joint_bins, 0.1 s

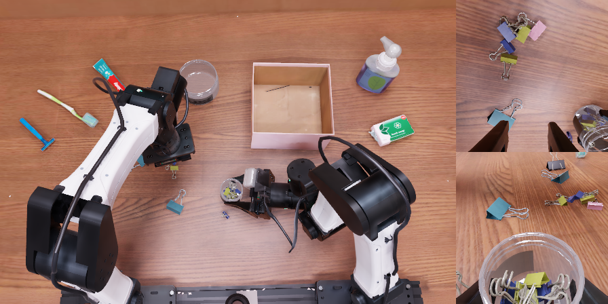R joints 29 121 20 74 -48 -20, 235 21 31, 17 94 -30, 98 -18 -1, 50. L joints -17 101 75 -65 6 -29, 295 143 106, -4 -10 -99, 21 -97 9, 28. Camera 25 32 908, 33 0 -94, -3 -100 -1

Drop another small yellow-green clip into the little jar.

128 128 128 128 128 128 125 128 131 119 142 128 128 76
